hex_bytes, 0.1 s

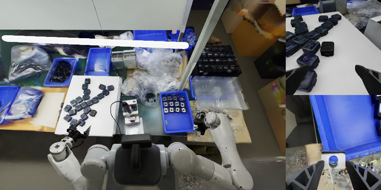R 407 1066 251, -18 98 3, 20 0 98, 38. L -447 1014 255, 28 56 78, 94 1 -34, 82. Camera 1197, -1 89 45, 100 1 0

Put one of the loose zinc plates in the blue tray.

8A286A8A081E83979CB01800800800800800800000
